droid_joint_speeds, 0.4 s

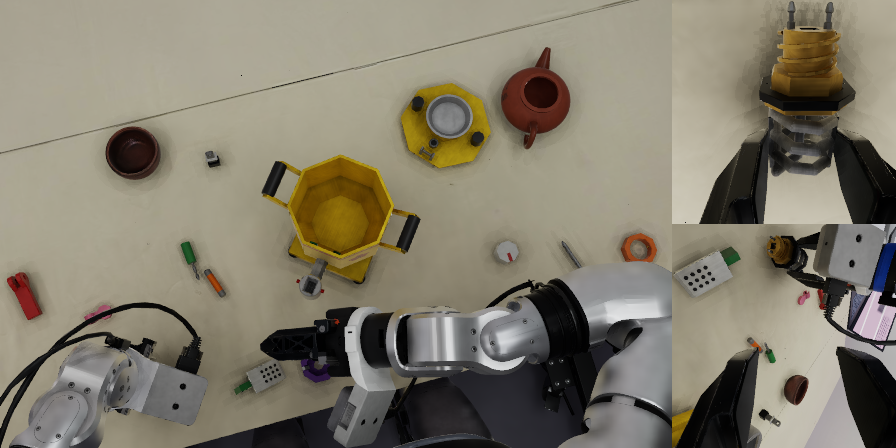R joints -58 -47 69 -45 -31 16 41, 180 75 125, 16 80 -57, 11 56 82, 45. L joints -43 92 -62 -21 9 2 -60, 189 248 20, -1 1 -100, -86 51 1, 33. Camera 139 34 833, 21 -5 -98, -22 -97 0

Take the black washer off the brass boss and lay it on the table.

[0.03, -0.03, -0.01, -0.02, 0.00, -0.01, -0.02, 0.42, 0.01, 0.01, 0.00, -0.01, 0.00, 0.00, 0.02, 1.00]
